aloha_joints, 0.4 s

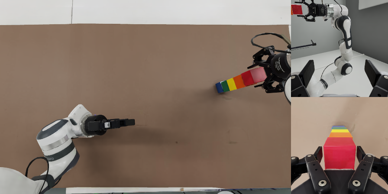R joints 0 6 0 -101 0 107 77, 597 -386 218, -1 0 -100, -97 -25 1, 67. L joints -16 15 1 -141 -116 68 65, 441 62 239, 7 -86 50, -4 50 86, 87. Camera 465 5 752, 12 -1 -99, -1 -100 1
[-0.283, 0.264, 0.017, -2.462, -2.030, 1.185, 1.138, 1.00, 0.008, 0.111, 0.009, -1.758, 0.008, 1.872, 1.348, 0.77]

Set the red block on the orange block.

[-0.283, 0.264, 0.017, -2.462, -2.032, 1.185, 1.137, 1.00, 0.007, 0.099, 0.008, -1.699, 0.008, 1.801, 1.348, 1.00]
